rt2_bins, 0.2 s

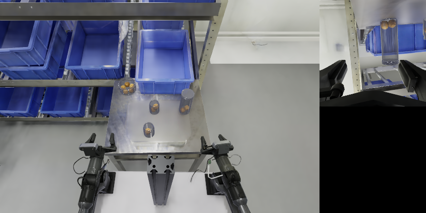R 190 -265 122, 95 17 -27, -16 99 7, 79. L 188 293 143, 99 -3 -10, 2 100 -9, 79. Camera -192 5 1004, 55 0 -84, 1 -100 0

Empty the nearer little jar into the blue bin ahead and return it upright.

0 140 160 133 128 133 159 0 128 128 128 128 128 128 0
